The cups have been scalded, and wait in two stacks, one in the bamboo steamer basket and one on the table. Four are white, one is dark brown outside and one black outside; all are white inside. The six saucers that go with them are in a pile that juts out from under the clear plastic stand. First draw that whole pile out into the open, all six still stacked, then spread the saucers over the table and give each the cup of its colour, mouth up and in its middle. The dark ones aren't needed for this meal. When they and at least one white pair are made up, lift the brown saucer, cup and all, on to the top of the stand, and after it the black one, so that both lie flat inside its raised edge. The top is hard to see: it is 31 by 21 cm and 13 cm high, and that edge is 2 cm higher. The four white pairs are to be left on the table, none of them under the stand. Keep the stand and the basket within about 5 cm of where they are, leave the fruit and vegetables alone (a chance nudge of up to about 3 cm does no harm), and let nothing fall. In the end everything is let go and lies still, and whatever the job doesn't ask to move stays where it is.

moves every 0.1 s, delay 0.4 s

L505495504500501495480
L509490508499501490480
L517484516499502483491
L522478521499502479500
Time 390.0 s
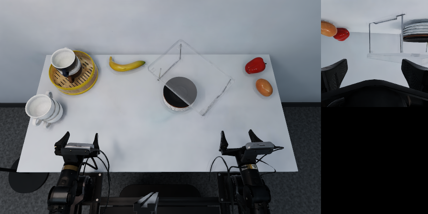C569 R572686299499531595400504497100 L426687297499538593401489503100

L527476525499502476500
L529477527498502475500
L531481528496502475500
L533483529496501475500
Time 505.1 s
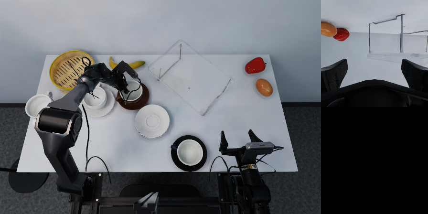C569 R572686298499531595400504497100 L460708360528592527433498574007

hold
L499501500500501500528
L500501500500501500528
L499501500500501500520
L500501500
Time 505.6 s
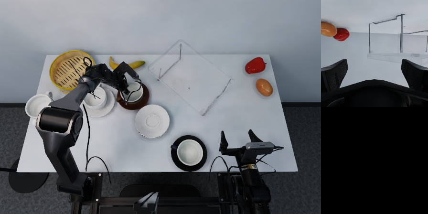C569 R572686298499531595400504497100 L460708360527592527433499574007

L500501500
L500500500
hold
L497490496500499500500
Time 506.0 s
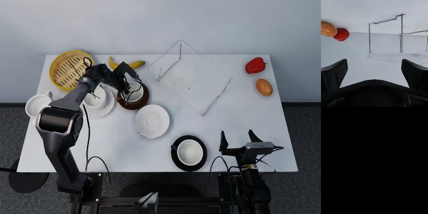C569 R572686298499531595400504497100 L460708360527592527433499574034

L494479492
L493465491500493500500
L492457491499488500500
L493465491498482497500
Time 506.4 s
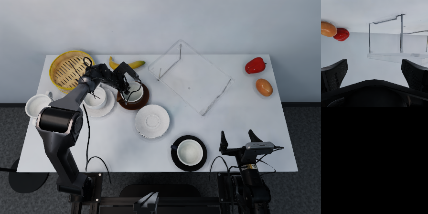C569 R572686298499531595400504497100 L460708360528592527433498574034

L496475490499479495500
L498488489499478493500
L498497487499478492500
L500501487499478491500
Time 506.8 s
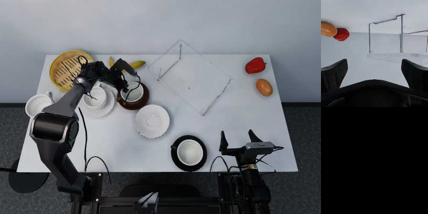C569 R572686298499531595400504497100 L458697357526592529426500567034

L501501487500478490500
L502501488500477489500
L502500488500478488500
L502500488500478488500
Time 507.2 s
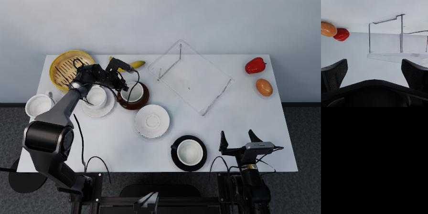C569 R572686298499531595400504497100 L457695353525591533412507547034

L501500488500478487500
L501500488501478487500
L501501488501478487500
L501500488500478487500
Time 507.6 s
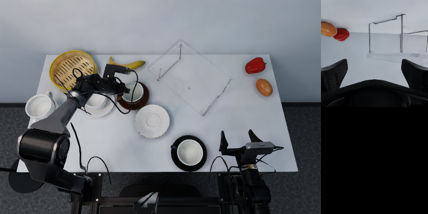C569 R572686298499531595400504497100 L458696348527588538405518525034

L501500488500478487500
L500501488500479487500
L500501488500479487500
L499501488500479486500
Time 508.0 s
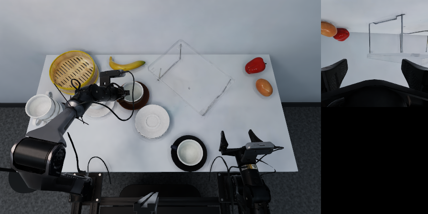C569 R572686298499531595400504497100 L458698343529585544405531501034

L499501488500479486500
L499501488500479486500
L499501487500480486500
L498501487500481486500
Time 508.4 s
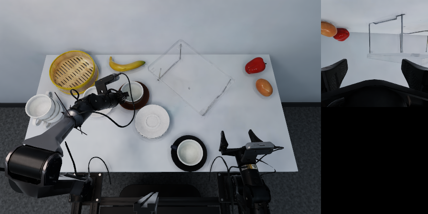C569 R572686298499531595400504497100 L458699339529582550413544479034

L498501487500481486500
L498502487500481486500
L497501486497482488500
L498500491498488492500
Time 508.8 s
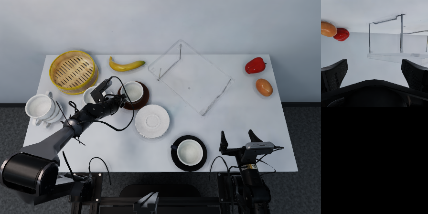C569 R572686298499531595400504497100 L458700334530578556428557459034

L499499495499494496500
L500499498
L501499498
L501499498
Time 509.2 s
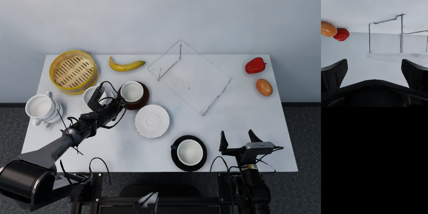C569 R572686298499531595400504497100 L457701331528575560446564445034

L501499498
hold
hold
hold
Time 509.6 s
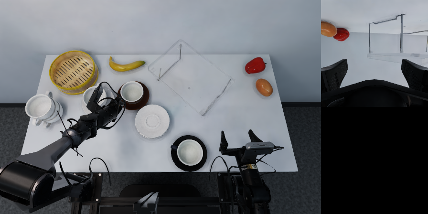C569 R572686298499531595400504497100 L457701331528575560448564444034

hold
hold
L499502499499494499488
L499504499497488498488
